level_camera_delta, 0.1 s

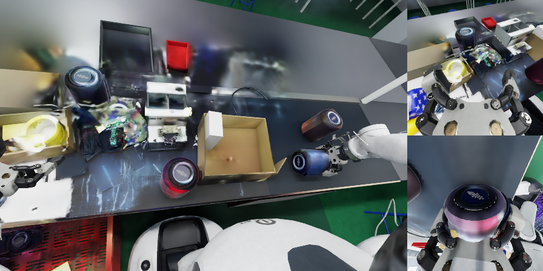R 728 655 265, 0 100 0, 5 0 -100, 120. L -269 490 168, 24 29 93, 97 0 -25, 120. Camera 711, 24 87 44, 96 -27 0

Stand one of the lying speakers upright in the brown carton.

R499510500500500500501
